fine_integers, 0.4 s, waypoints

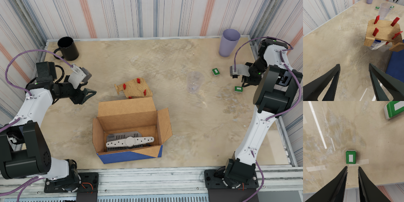R 415 -436 56, 6 14 -99, 99 -16 3, 23. L 343 245 156, 49 -59 -65, -77 -64 0, 60. Camera -169 -2 936, 50 0 -87, -2 -100 -1
41471,-43569,5559,-23322,-19931,-2002,2305,34256,24531,15557,23246,-10808,10760,6014

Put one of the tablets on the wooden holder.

40788,-42861,5247,-22972,-19565,-1959,2418,34236,24513,15536,23244,-10807,10744,6036
